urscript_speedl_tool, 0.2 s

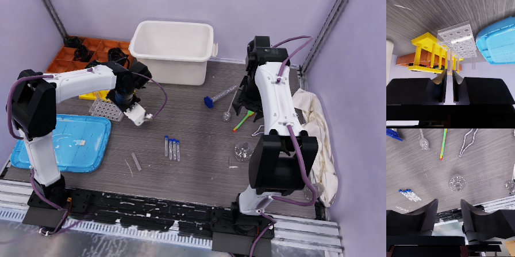R 173 623 446, 12 96 24, 89 0 -45, 51. L -299 726 593, -32 89 33, -64 5 -76, 11. Camera 828, 0 85 53, 100 0 0

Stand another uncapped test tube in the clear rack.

speedl(in_tool([0.000, 0.000, 0.000, 0.00, 0.00, 0.00]), a=5) # right
rq_move(107) # right
speedl(in_tool([-0.002, 0.000, 0.000, 0.00, -0.03, -0.01]), a=5) # left
rq_move(255) # left
